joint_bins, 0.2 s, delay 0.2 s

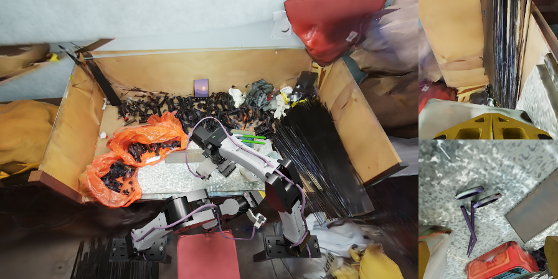R joints 46 120 104 -73 11 -88, 309 -23 106, 15 -11 -98, 73 69 4, 83. L joints -72 133 49 80 -8 90, 186 -195 64, 44 -90 -6, -3 6 -100, 0. Camera -88 29 972, 51 -1 -86, -2 -100 0

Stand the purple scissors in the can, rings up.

128 129 129 126 128 127 228 128 128 128 128 128 128 0
